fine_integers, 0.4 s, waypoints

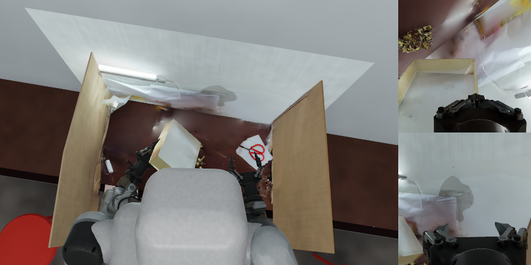R 307 -215 250, 96 14 -24, 15 -99 1, 89. L 372 99 208, 86 -49 -14, 50 73 47, 2. Camera 21 -40 1394, 31 -1 -95, 2 -100 2
30662,-21469,24991,-24037,-1875,-18856,8940,37163,9906,20844,8372,14960,-149,196

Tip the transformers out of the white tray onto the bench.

30662,-21469,24991,-24037,-1875,-18856,8940,35693,10888,24411,9935,13751,1407,0
